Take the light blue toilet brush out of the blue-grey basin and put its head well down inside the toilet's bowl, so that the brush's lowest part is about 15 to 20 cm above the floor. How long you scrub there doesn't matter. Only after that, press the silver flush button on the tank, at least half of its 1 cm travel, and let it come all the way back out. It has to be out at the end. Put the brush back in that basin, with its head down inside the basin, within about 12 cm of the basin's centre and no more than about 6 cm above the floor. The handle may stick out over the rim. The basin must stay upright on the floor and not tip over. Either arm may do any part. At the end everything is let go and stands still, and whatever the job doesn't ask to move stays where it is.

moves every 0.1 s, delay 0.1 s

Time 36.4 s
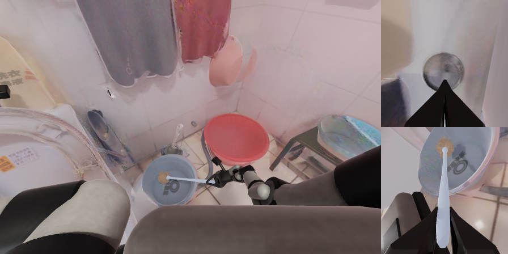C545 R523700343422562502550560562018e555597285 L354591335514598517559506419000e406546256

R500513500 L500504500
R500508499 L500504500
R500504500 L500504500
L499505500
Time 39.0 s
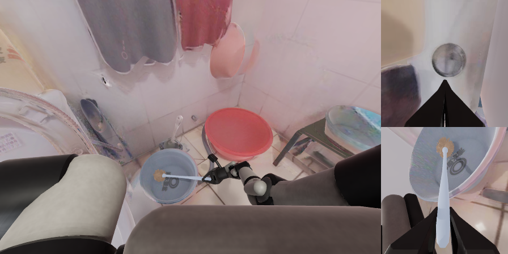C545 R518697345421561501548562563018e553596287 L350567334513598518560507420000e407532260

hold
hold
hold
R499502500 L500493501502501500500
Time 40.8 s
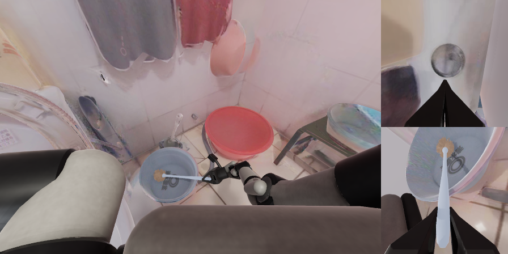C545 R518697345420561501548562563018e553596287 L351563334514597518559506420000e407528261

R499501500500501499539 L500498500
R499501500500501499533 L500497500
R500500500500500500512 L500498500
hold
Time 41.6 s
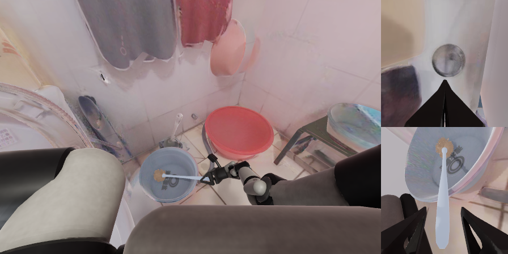C545 R518697345421561501548561563055e553596287 L351562334514597519559507419000e408528261

R501498501
R503496501
R510489503
R510488503
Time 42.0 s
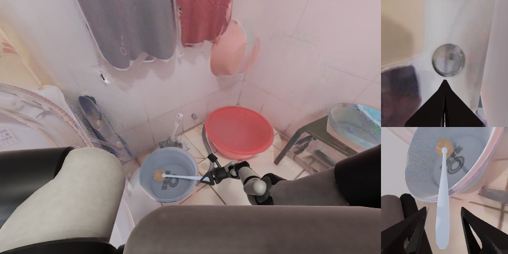C545 R517697344420560501547562562055e554594288 L350562334514597519559507419000e408528261

R521481511
R528473517503501498500
R531468516
R528470517
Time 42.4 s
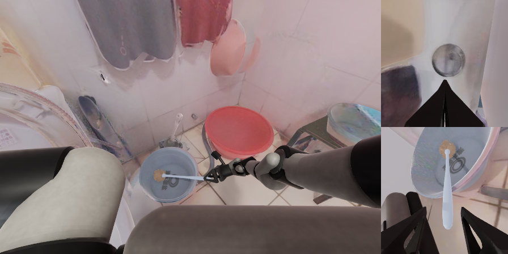C545 R523690346420560500547563562055e561581299 L351562334514597519559507419000e408528261

R523473517
R512484510
R505494503
R501498499
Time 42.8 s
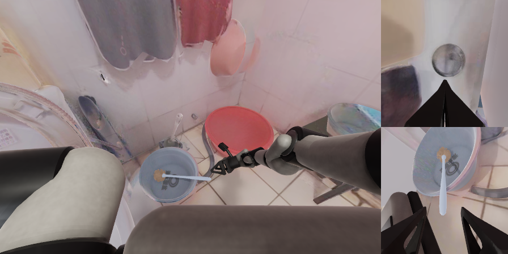C545 R530682351422562501549560563055e565572304 L351562334514597519559507419000e408528261

hold
hold
hold
hold
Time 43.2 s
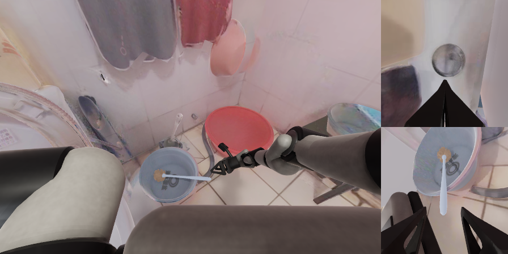C545 R530682351421562501549560563055e566572304 L351562334514597519559507419000e408528261

hold
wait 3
L503505500499499500500
L506512500498499499500
R502502504e503499507 L507518501
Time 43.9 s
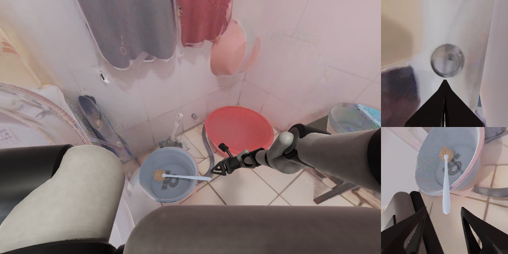C545 R530680349420561500547562563055e566570305 L351562334514598517559506419000e408526260

R503504505e501503503 L506522502500499500500
R501503500 L505505506e504487497
R499499498 L504495508503501501500
R500497498 L500501502
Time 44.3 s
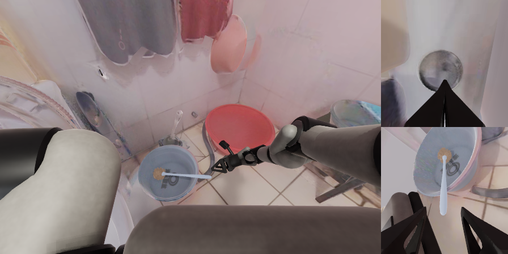C545 R530677351421561502548561563055e567566307 L354565334515598515560503420000e409520259

R500497499 L502511501e501495499
L501514500e501495499
L499507500
L499504501
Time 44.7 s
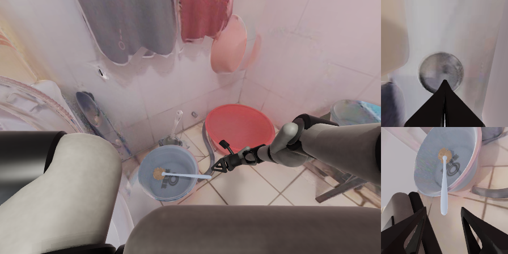C545 R530676351421561502548561563055e567565307 L354568334515598515560503420000e409518260

L499508500
L500507501
L500509500
L500508500
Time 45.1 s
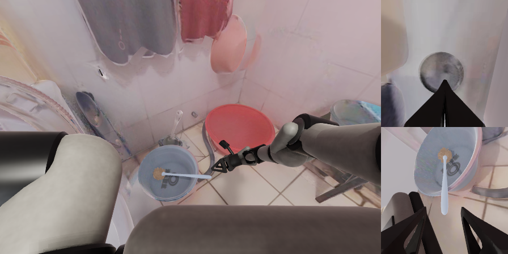C545 R530676350421561501548561563055e567565307 L354569334514598515560504420000e410518260

L500509500
L500510500
L500510500
L500510500
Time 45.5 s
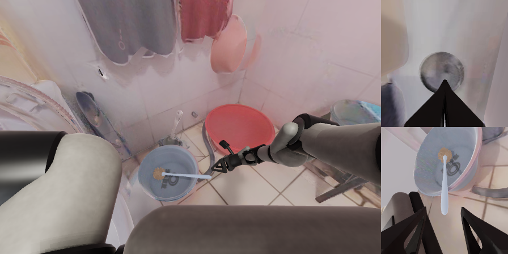C545 R530676350421561501548561563055e567565307 L354569334514598516559505420000e410518260

L500510500
L501510500e500500500
L501510500e500500500
L500510499
L500510499
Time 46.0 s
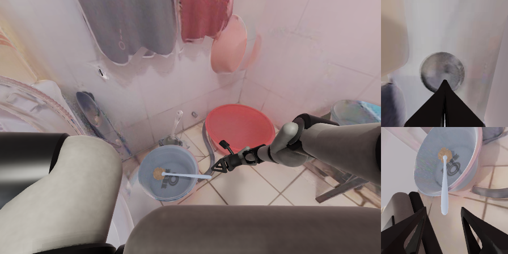C545 R530676350421561501548561563055e567565307 L354569335513598516559505420000e410517260

L500510499
L498501498
L497493497
L495482497
L493471498
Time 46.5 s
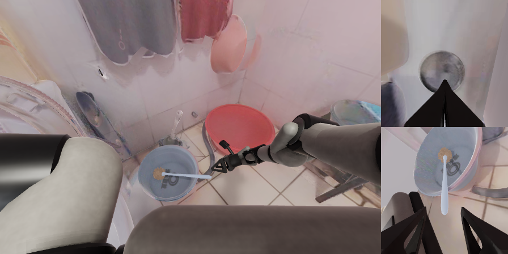C545 R530676350421561501548561563055e567565307 L354567334515598515559504420000e410518261

L491468497e503500509
L491474494e506500516
L492473495
L494471498
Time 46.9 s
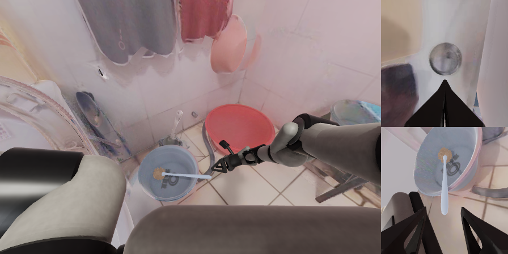C545 R531676351421561502548561563055e567565307 L351555333515597517560504420000e411518265

R499499498 L496479498e511482517
R495496496e499496502 L498486501e508491511
R496498499e500498504 L500495502e505500505
Re502501504 Le503503500
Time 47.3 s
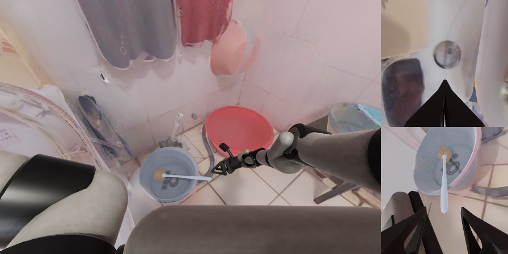C545 R531681350421562501549561563055e566571305 L350553333514598516559504420000e414518271

R501503502e502502504 Le502504499
R501503500e502501504 Le502504499
R500502499e502499505 Le502504499
Re503497506 Le503504499
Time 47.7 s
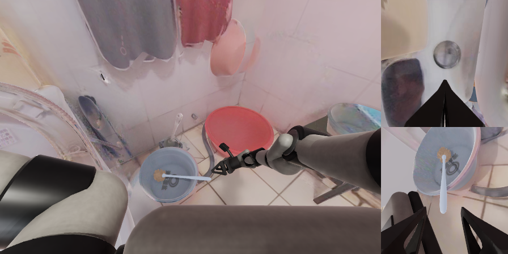C545 R531682350421562502549561563055e566572304 L349554333514598516559504420000e414518271

R500499502e503496507 L500498500e503504499
Re503496507 L500498500e503503499
Re503496507 L500498500e503504499
Re503496507 Le502504499
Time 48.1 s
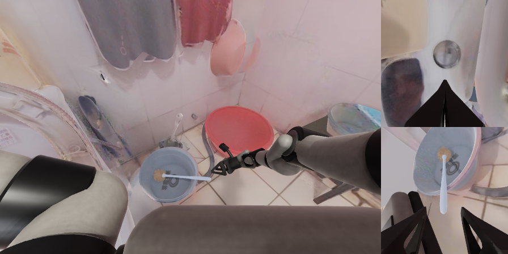C545 R531682350421561502549561563055e566572304 L349554333514598516559504420000e414518271

Re503496507 Le502504499
Re503496507 Le502504499
Re503496507 Le502504499
Re503496507 Le502504499
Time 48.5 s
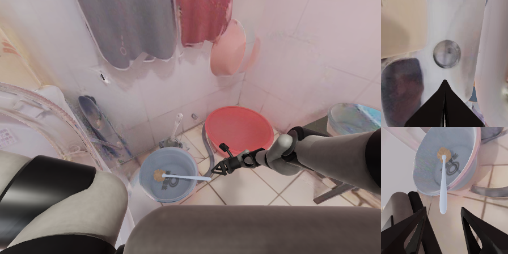C545 R531682350421561502549561563055e566572304 L349554333514598515559504420000e414518271

Re503496507 Le502504499
Re503496507 Le502504499
Re503496507 Le502504499
Re503496507 Le502504499
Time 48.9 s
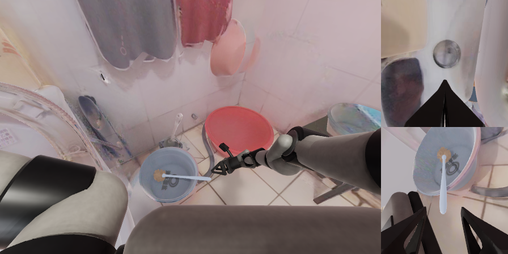C545 R531682350421561502549561563055e566572304 L349554333514598515559504420000e414518271

Re503496507 Le502504499
Re503496507 Le502504499
Re503496507 Le503504499
Re503496507 Le503504499
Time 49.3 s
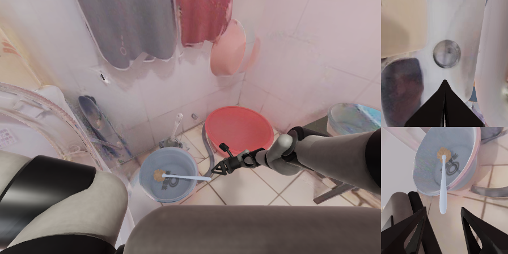C545 R531682350421561502549561563055e566572304 L349554332514598515559504420000e414518271

Re503496507 Le502504499
Re503496507 Le502504499
Re503496507 Le502504499
done
